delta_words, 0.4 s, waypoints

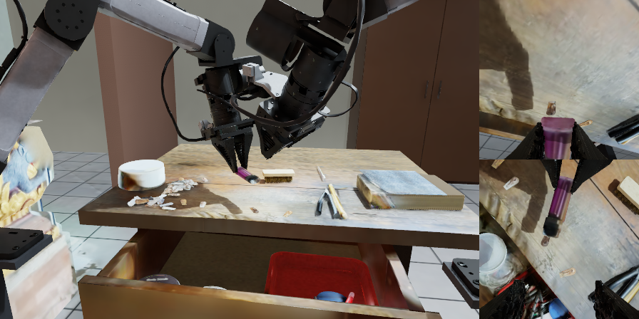R 63 144 563, -25 81 53, 74 -20 64, 49. L -2 213 667, 24 96 -17, 87 -14 47, 20. Camera 287, 0 29 96, 100 0 0

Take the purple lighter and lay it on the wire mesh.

R left 11 up 3 away 20 tipaway 5 cw 4 tipleft 3 open 1 L right 7 up 30 near 6 ccw 5 tipright 4 close 12
